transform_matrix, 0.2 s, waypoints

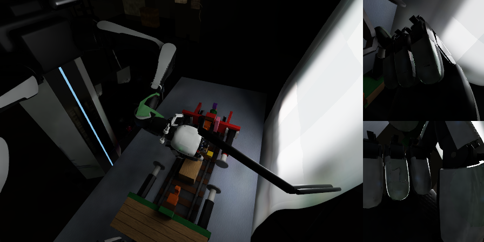R 436 -329 108, -7 100 0, -97 -6 23, 0, tips 39 81 64, 39 56 67, 23 74 8, 39 72 -5, 53 72 -17. L 492 3 120, 24 -21 -95, 97 10 23, 47, tips 28 -109 74, 30 -36 77, 20 -74 9, 32 -73 -5, 47 -73 -20. Camera 619 -317 679, -32 60 -73, 88 47 0
right matrix: -0.227 -0.972 -0.066 0.436 -0.016 -0.064 0.998 -0.329 -0.974 0.227 -0.001 0.108; gripper: 0.000; thumb: 0.039 0.081 0.064; index: 0.039 0.056 0.067; middle: 0.023 0.074 0.008; ring: 0.039 0.072 -0.005; little: 0.053 0.072 -0.017
left matrix: -0.048 0.969 0.243 0.492 0.972 0.101 -0.212 0.003 -0.230 0.226 -0.947 0.120; gripper: 0.047; thumb: 0.028 -0.109 0.074; index: 0.030 -0.036 0.077; middle: 0.020 -0.074 0.009; ring: 0.032 -0.073 -0.005; little: 0.047 -0.073 -0.020

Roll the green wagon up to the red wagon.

right matrix: -0.226 -0.972 -0.067 0.436 -0.016 -0.066 0.998 -0.329 -0.974 0.227 0.000 0.108
left matrix: -0.056 0.968 0.245 0.494 0.995 0.073 -0.062 -0.008 -0.078 0.241 -0.967 0.133; gripper: 0.000
